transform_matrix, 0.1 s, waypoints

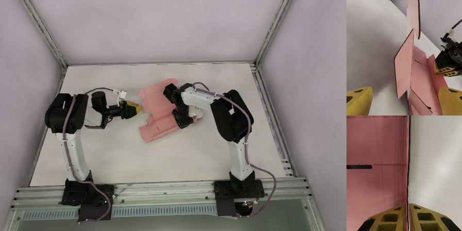R 304 -90 35, -1 -3 -100, -91 -41 2, 1. L 387 121 74, 27 -95 -16, -71 -31 63, 62. Camera -179 -23 900, 53 -3 -85, -4 -100 1
right matrix: 0.410 -0.912 -0.006 0.304 -0.912 -0.410 -0.031 -0.090 0.025 0.018 -1.000 0.035; gripper: 0.001
left matrix: 0.647 -0.715 0.267 0.387 0.053 -0.306 -0.950 0.121 0.761 0.629 -0.160 0.074; gripper: 0.062

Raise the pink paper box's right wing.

right matrix: 0.416 -0.909 -0.012 0.303 -0.909 -0.415 -0.027 -0.091 0.020 0.022 -1.000 0.035; gripper: 0.000
left matrix: 0.654 -0.705 0.273 0.385 0.052 -0.318 -0.947 0.122 0.755 0.633 -0.171 0.072
